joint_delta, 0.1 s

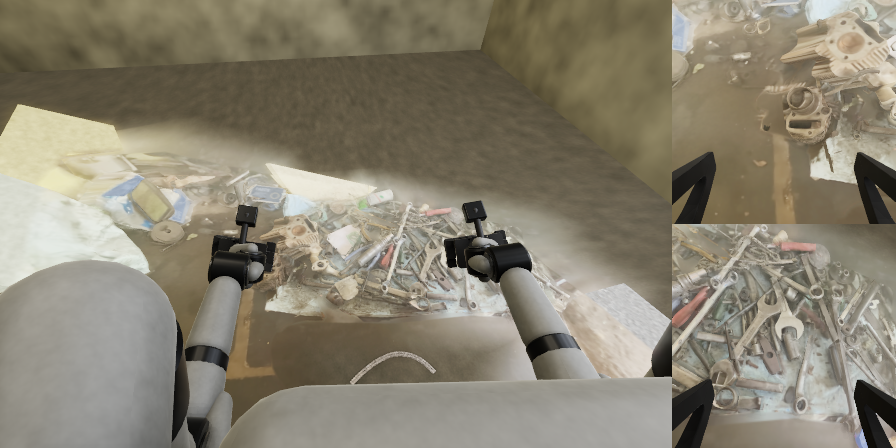R joints 5 14 0 -97 0 41 -1, 593 -274 288, 73 -11 -67, 2 -98 19, 89. L joints 6 14 0 -98 -1 40 0, 592 270 294, 75 12 -65, -3 -98 -21, 89. Torso joints 183. Base. Camera 61 59 912, 70 -1 -71, -2 -100 -1

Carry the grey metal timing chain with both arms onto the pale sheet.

L500500500501500500500499 T493 B500500500
